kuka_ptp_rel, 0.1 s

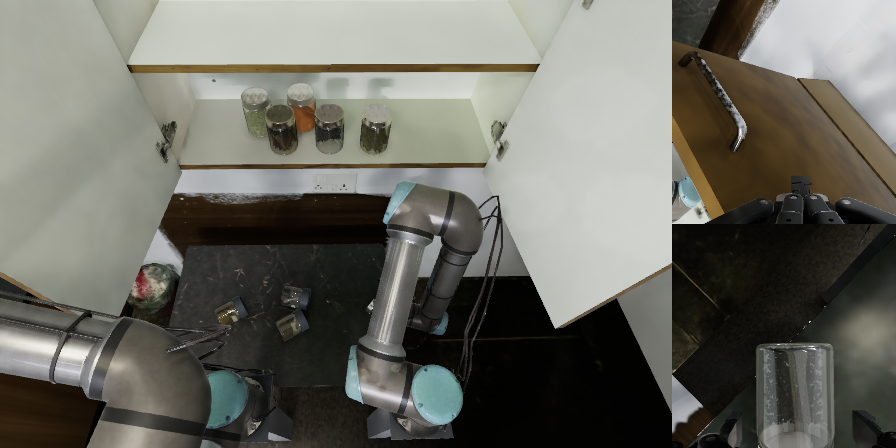R joints 72 -27 137 -200 -90 -63, 371 -218 88, 0 0 -100, -71 70 -1, 88. L joints 171 -96 78 -22 -154 179, 151 521 925, 84 -47 -29, 54 61 58, 0. Camera -111 -2 1432, 55 -2 -84, -2 -100 1

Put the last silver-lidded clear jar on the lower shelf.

R: PTP_REL {A1 -0.03, A2 1.29, A3 -0.79, A4 -0.50, A5 0.00, A6 -0.03}
L: GRIP(0.1)
